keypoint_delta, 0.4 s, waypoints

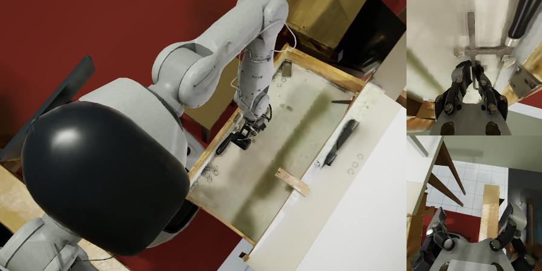R 26 1069 -361, 72 57 -40, -47 -2 -88, 120. L 200 1352 334, 16 97 -17, -78 23 58, 8. Camera 1371, 0 98 22, 100 0 0

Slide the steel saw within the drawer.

L498507498492502505510496492
